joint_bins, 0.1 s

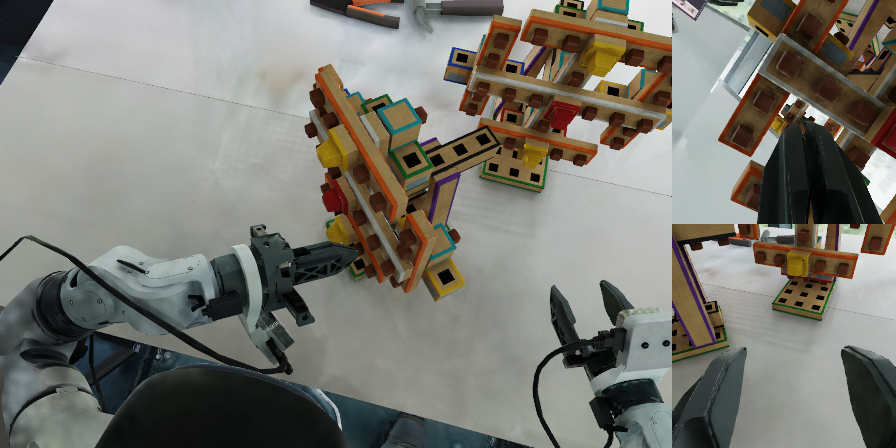R joints 27 -72 -14 -16 71 -2 15, 292 -269 142, 90 33 -28, 33 -94 -2, 55. L joints -44 54 -15 -46 48 -32 -47, 245 -5 224, 53 -78 -32, 57 61 -55, 2. Camera 90 -33 687, 37 9 -92, 24 -97 0

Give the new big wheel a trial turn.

129 128 127 127 129 129 127 173 134 127 131 128 127 132 130 5
